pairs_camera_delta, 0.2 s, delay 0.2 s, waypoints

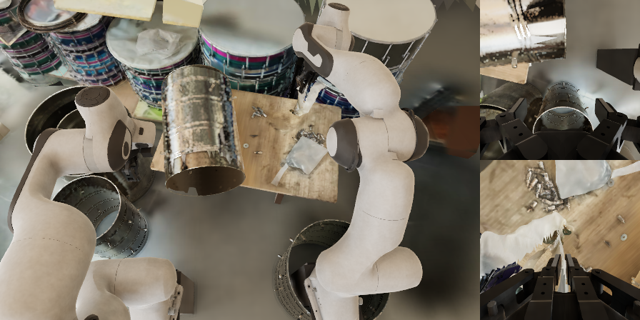R 251 -283 1172, -16 57 80, -78 43 -46, 8. L -306 13 901, -1 45 89, 5 89 -45, 85. Camera 1123, 1 -47 -88

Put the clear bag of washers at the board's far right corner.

R: position x=+25 y=-4 z=+3 rotation rx=-0.6 ry=-14.2 rz=-26.5 grip=-8
